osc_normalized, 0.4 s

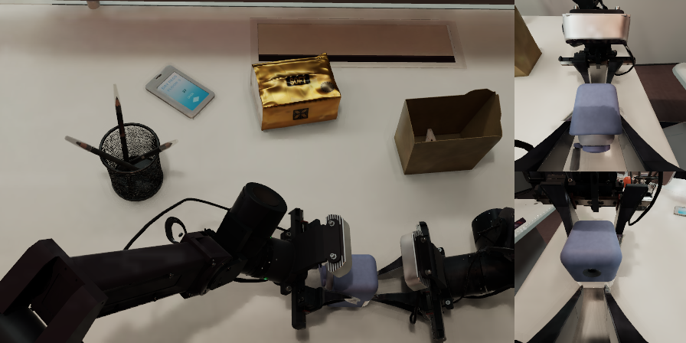R 333 -188 17, -6 90 -44, 100 5 -2, 27. L 331 -128 51, 2 -87 -48, -100 -3 2, 57. Camera 27 4 866, 50 0 -87, 5 -100 3

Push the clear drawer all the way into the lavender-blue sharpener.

[0.000, -0.047, 0.004, 0.000, 0.000, 0.000, 0.41, 0.000, -0.001, 0.000, 0.001, -0.001, 0.001, -0.03]
